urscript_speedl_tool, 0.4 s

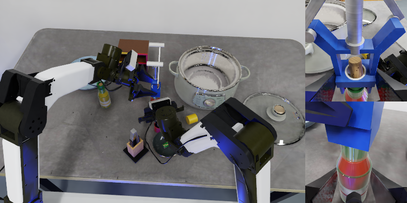R 18 676 481, -28 34 90, 95 0 30, 42. L 13 589 483, 91 40 -6, -7 0 -100, 46. Camera 726, 1 81 58, 100 -1 0

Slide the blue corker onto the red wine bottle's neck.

speedl(in_tool([0.000, 0.004, 0.000, -0.02, 0.00, 0.01]), a=5) # right
rq_move(160) # right
speedl(in_tool([-0.005, 0.000, -0.009, 0.00, 0.00, 0.00]), a=5) # left
rq_move(255) # left
